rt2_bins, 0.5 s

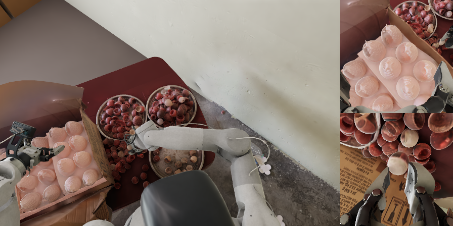R 389 181 89, 14 43 -89, -79 -49 -37, 23. L 360 439 342, 75 -30 -58, -39 -92 -2, 126. Camera 43 17 1169, 42 -3 -91, -9 -100 -1

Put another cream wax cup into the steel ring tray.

0 118 73 128 118 131 115 255 128 128 128 128 128 128 0
